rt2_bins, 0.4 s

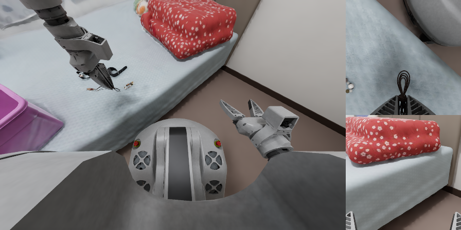R 287 -258 121, 94 0 -34, 0 -100 1, 119. L 371 327 133, -1 1 -100, -100 9 1, 8. Base. Head 0 62. Camera 35 25 482, 46 0 -89, 0 -100 0

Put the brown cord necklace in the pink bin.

0 128 128 128 128 128 128 2 107 164 152 143 126 126 255 128 128 128 128 128
